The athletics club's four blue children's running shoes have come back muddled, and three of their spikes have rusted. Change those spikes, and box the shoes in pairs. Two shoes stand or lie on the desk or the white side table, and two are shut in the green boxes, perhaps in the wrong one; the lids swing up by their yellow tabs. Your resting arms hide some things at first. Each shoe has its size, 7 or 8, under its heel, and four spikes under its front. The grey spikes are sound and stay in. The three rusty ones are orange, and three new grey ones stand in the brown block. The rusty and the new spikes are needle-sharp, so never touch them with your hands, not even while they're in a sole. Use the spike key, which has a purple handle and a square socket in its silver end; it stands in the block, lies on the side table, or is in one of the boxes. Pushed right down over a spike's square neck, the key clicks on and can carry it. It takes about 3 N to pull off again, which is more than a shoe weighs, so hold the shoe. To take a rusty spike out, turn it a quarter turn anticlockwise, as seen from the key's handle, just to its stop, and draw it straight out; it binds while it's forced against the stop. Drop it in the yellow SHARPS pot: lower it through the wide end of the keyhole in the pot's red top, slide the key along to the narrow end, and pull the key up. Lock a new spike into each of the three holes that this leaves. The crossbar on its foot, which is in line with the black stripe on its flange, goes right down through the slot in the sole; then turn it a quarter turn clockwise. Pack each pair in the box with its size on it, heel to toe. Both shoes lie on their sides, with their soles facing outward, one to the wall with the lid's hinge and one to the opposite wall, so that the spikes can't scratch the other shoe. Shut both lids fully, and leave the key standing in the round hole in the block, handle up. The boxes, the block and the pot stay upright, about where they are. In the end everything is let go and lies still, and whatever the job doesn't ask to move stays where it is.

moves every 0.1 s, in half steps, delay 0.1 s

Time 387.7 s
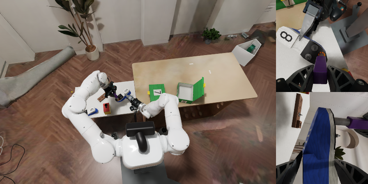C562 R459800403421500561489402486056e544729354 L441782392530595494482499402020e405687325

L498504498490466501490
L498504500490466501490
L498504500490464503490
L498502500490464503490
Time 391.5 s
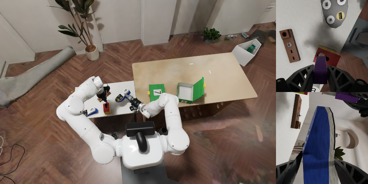C562 R458799403420500560490401486056e544729354 L417788385503600502551500414020e406677319

L480522494500510502490
L484522494498508500490
L486520495
L486516495500504502490
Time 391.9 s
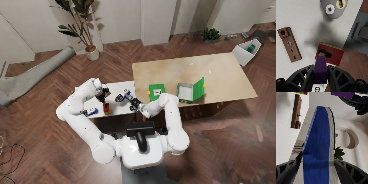C562 R458799403420500560490401486056e544729354 L414792384503600501546500411020e405678319

L488516495500506502490
L490516495500506500490
L490518495498506500490
L490512497
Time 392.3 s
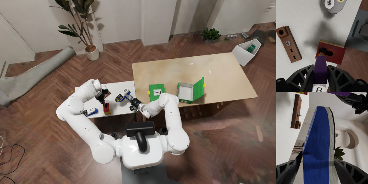C562 R458799403420500560490401486056e544729354 L412794384503600502542500409020e405679319

L494506495
L498502498
L498504498
L498504498
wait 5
L506496499
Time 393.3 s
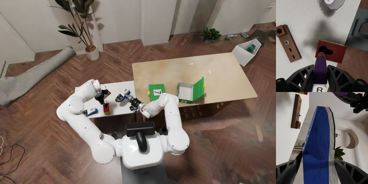C562 R458799403420500560490401486056e544729354 L412795383502600501541500409020e405679319

L510494499
L514492499502500500490
L518490502
L518490502
L510492501
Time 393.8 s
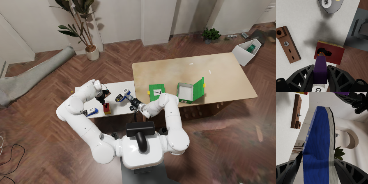C562 R458799403420500560490401486056e544729354 L414794383502600501541500409020e405679319

L504496500
L502498500
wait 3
L502512502
L502528502
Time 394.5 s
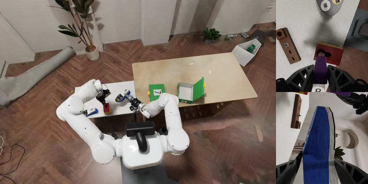C562 R458799403420500560490401486056e544729354 L414794383502600502541501409020e405679320

L502542498
L502544496
L503528486
L506512476
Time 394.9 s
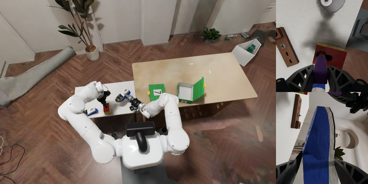C562 R458799403420500560490401486056e544729354 L415801383502600502541501409020e405681321

L507498473
L504488476
L501476488
L500468496
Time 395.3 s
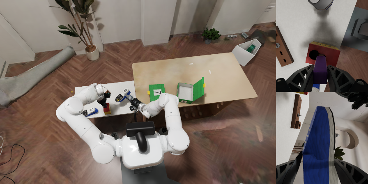C562 R458799403420500560490401486056e544729354 L416799378502600501542500409020e403679318

L500454500
L500442500
L498460502
L496484502
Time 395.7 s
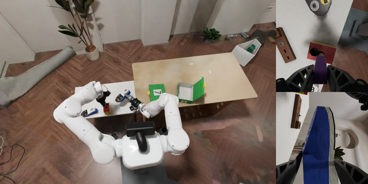C562 R458799403420500560490401486056e544729354 L416790379502600502542501409020e403676315

L498500498
hold
hold
hold
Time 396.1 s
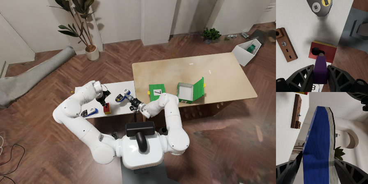C562 R458799403420500560490401486056e544729354 L416790378502600502542501409020e404676315

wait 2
L489510527500494500490
L481520554502486500490
L479526568502480500490
L480526566500480500490
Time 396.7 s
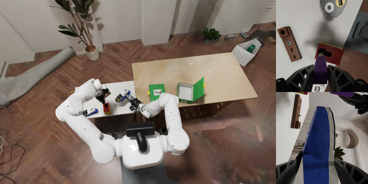C562 R458799403420500560490401486056e544729354 L413793387502600503549502413020e406680320

L480526566498480500490
L480528566500480500490
L479528568500480500490
L480526562500482500490
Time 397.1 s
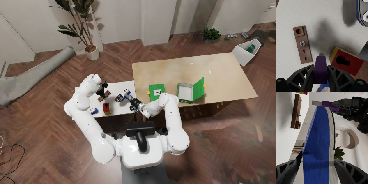C562 R458799403420500560490401486056e544729354 L409797400502600503561501421020e411689330

L482524557500484500490
L488520543500488500490
L491520533500490500490
L494520524500492500490
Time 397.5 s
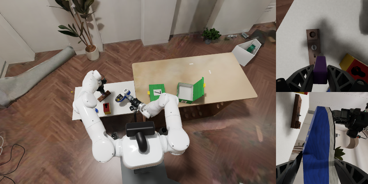C562 R458799403420500560490401486056e544729354 L406800410502600503568501427020e416699336

L494520520
L496516516500496500490
L499514514
L499512512500496498490
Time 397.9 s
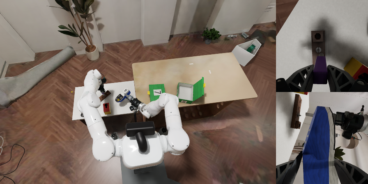C562 R458799403420500560490401486056e544729354 L405803413501600503570501429020e419705339

L499510512
L497510514500496500490
L499510512
L499508506
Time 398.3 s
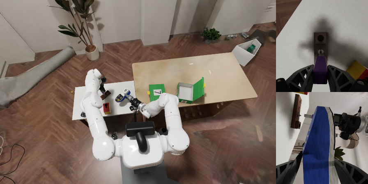C562 R458799403420500560490401486056e544729354 L404805415502600503572501430020e421710341

hold
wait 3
L502504500
L502508502
L500512502
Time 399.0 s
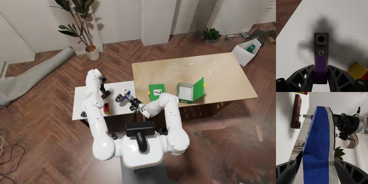C562 R458799403420500560490401486056e544729354 L404806415502600503572501431020e422712341

L500512500
L500512500
L502510500
L502508500e496498498
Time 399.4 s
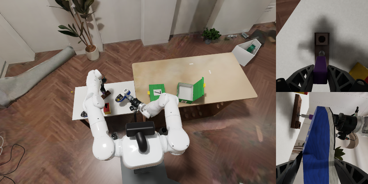C562 R458799403420500560490401486056e544729354 L404808415501600503572501431020e422714341

hold
hold
hold
hold
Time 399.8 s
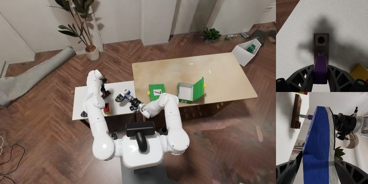C562 R458799403420500560490401486056e544729354 L405809416502600503572501430020e422715341

L498504500
L500510500
L500514500e498506500
L502516500
L502512500e498502500
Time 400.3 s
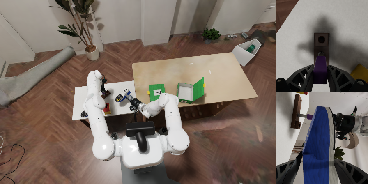C562 R458799403420500560490401486056e544729354 L404811416502600503572501431020e422717341

L502506500e498494500
L504494498e494484499
L504486498e492474497
L502474500
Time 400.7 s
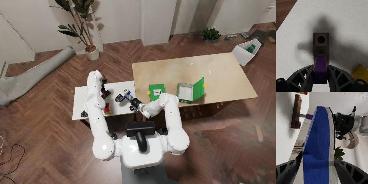C562 R458799403420500560490401486056e544729354 L405810415502600502572500430020e422716341

L498464502
L498452502e488452495
L498444502
L500462502
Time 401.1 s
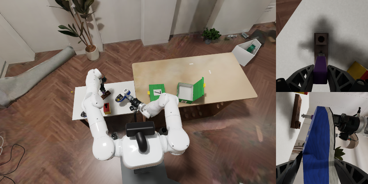C562 R458799403420500560490401486056e544729354 L405804415502600502572500430020e421711341

L500484502
hold
hold
hold
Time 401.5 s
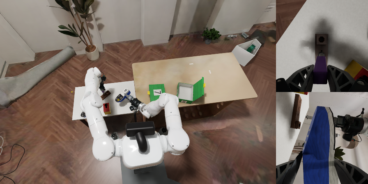C562 R458799403420500560490401486056e544729354 L405800415502600503572500430020e420706340

L528476477501500492490
L559452455499500486490
L579432447500502480490
L581430450500504480490
L578434445500504480490
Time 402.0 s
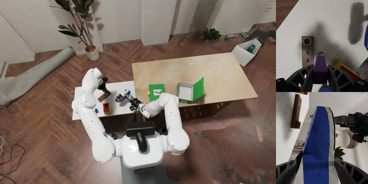C562 R458799403420500560490401486056e544729354 L417791405513599501571492430020e413692332

L577434447500502480490
L577434447500502480490
L577436447500504480490
L556462465501502486490
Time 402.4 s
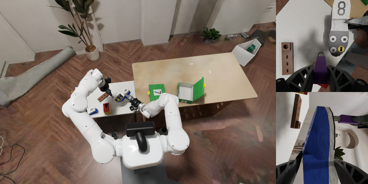C562 R458799403420500560490401486056e544729354 L433779394526597500568481429020e408682324

L532486483501500494490e501482488
L519500490500500496490e508486499
L515500493
L513502493
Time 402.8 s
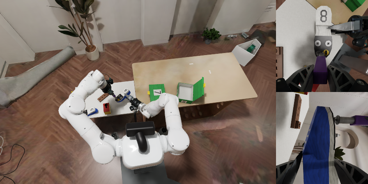C562 R458799403420500560490401486056e544729354 L437778392530596500568479429020e407679321

L515502491500502498490
L517500492
L512498497
L506498499
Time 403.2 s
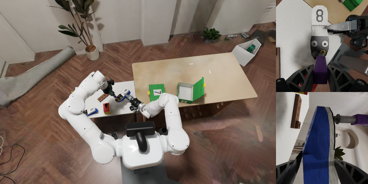C562 R458799403420500560490401486056e544729354 L439778390530595500567479429020e407679321

hold
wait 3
Le522482506
Le547466513
Le563460516
